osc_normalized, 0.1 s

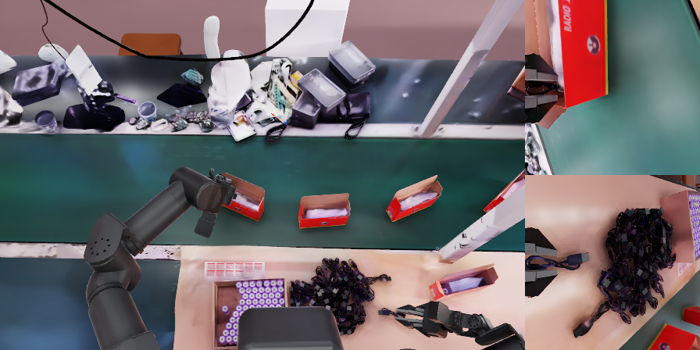R 210 -358 22, 21 71 -67, 97 -26 3, 17. L 568 168 96, 49 -2 -87, 32 93 15, 17. Camera 18 25 1304, 44 2 -90, 2 -100 -1

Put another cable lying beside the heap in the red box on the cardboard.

[0.000, 0.000, 0.000, 0.000, 0.000, 0.000, 0.96, 0.003, -0.008, 0.007, 0.000, 0.000, 0.000, 0.95]
